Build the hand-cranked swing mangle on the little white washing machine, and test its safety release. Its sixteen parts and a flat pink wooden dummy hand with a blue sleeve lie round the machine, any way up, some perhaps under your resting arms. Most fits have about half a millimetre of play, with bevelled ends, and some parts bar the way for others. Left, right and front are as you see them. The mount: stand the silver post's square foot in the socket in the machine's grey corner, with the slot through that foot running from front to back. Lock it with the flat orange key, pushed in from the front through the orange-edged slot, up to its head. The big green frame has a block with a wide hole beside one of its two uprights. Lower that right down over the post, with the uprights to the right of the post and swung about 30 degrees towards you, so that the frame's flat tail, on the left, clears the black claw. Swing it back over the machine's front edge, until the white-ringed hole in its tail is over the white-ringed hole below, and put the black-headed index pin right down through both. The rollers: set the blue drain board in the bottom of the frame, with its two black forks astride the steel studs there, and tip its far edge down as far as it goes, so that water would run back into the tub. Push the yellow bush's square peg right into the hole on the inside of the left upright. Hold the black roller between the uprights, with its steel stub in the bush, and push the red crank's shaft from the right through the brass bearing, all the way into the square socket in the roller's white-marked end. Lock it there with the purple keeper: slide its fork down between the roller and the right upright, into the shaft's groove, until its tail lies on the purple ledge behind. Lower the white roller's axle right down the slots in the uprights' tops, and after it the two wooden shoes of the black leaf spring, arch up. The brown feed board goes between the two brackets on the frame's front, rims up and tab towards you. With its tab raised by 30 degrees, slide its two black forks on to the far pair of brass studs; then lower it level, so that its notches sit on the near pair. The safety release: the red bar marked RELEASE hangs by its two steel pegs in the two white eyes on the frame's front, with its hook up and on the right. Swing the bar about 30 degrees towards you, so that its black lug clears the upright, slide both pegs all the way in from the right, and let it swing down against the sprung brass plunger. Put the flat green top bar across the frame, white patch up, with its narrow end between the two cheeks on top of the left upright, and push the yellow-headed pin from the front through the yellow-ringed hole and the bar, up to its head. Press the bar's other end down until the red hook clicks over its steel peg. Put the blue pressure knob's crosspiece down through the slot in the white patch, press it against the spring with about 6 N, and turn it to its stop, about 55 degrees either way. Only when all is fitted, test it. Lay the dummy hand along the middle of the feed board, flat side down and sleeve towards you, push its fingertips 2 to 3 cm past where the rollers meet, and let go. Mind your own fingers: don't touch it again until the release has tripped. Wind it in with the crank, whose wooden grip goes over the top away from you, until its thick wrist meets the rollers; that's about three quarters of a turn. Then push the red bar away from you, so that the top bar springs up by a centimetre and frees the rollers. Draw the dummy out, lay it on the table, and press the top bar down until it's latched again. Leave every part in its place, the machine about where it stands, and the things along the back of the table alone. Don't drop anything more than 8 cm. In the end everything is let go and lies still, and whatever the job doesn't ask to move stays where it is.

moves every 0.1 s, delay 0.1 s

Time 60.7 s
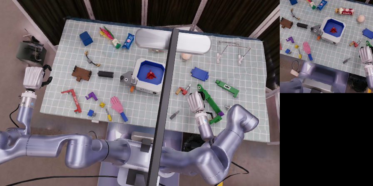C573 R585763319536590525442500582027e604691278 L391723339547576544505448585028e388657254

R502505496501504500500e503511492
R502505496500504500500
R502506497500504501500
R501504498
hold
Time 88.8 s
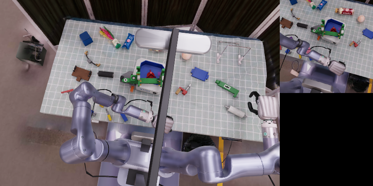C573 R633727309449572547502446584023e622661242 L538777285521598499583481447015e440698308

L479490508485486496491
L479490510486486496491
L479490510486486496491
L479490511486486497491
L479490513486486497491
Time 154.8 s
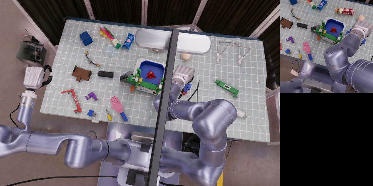C573 R545718327473596499534511593065e548619270 L391723339548576543505448585020e389657258

R479501492
R480507494499498500490
R475514493
R469518491498498501490
R481511494
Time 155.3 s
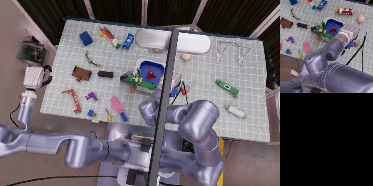C573 R531723322471596496531514594065e539622270 L391723339548576543505448585020e389657258

R483514496
R479521496499499500490
R476525495
R478527497499499500490
R479529498499498500490
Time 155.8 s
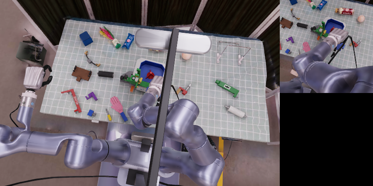C573 R520733320470595493530516594065e529629272 L391723339548576543505448585020e389657258

R479531498498498500490
R486519499
R488520500
R487525501500499501490
R487527500
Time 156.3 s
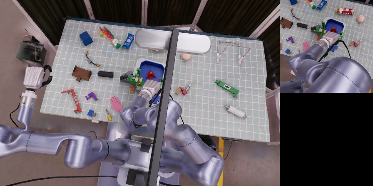C573 R512745319470595490528519594065e520639275 L391723339548576543505448585020e389657258

R491523502
R494519503
R498510503
R500503502
R500499502
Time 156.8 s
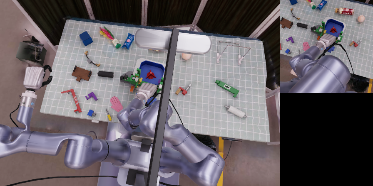C573 R508754319469595489527520594065e515648276 L391723339548576543505448585020e389657258

hold
R500499502
R501499502
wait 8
R498509503
R496518506500502501490
R498520509500502500490
R500516511502501500490
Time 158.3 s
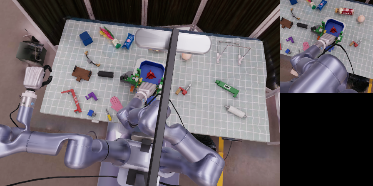C573 R507758321469595490528519594065e514651277 L391723339548576543505448585020e389657258

R500509507
R501506506502501499490
R502504509503501499490
R503504509503501498490
R502503507
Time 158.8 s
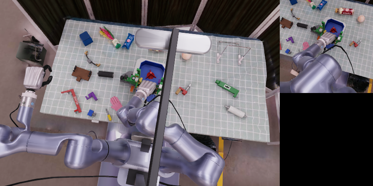C573 R508762326470595496530513594065e512657277 L391723339548576543505448585020e389657258

R501503506503503499490
R502502506504505499490
R502503505504505498490
R501502505504505498490
R500502504503504498490
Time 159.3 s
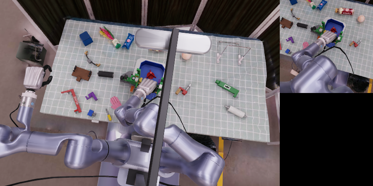C573 R509763329472596503536507593065e511662277 L391723339548576543505448585020e389657258

R500502502
hold
hold
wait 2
R500501502
R501503504501500500490
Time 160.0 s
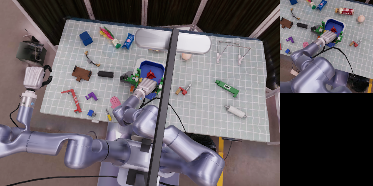C573 R509763330473596506539505592065e510665276 L391723339548576543505448585020e389657258

R502503505
R502502506
R501500506
R501501505
R500501506
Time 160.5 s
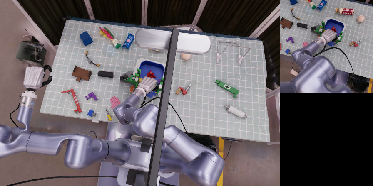C573 R510764333474596507539504592065e510666277 L391723339548576543505448585020e389657258

R499501505500498500490
R499500503500496501490
R500500503500493500490
R502499505500491500490
R502499506501494500490
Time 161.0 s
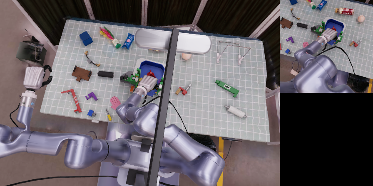C573 R510764335473596505533504594065e511665278 L391723339548576543505448585020e389657258

R502499506
R501499506
R502500506501500500490
R502500505
R502501505501500500490
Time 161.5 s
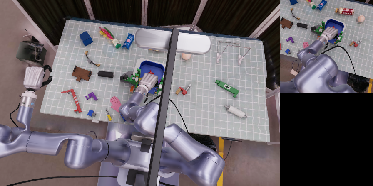C573 R511764338473596506529502596065e512664278 L391723339548576543505448585020e389657258

R501501506501500500490
R501501505501500499490
R502501505501499499490
R502501506502500500490
R502501506
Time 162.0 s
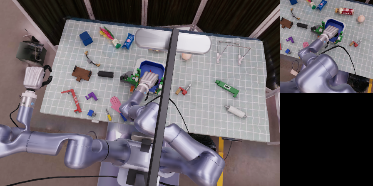C573 R512764341474596508529500596065e512666279 L391723339548576543505448585020e389657258

R501501503
hold
hold
hold
R499502500
R499504499
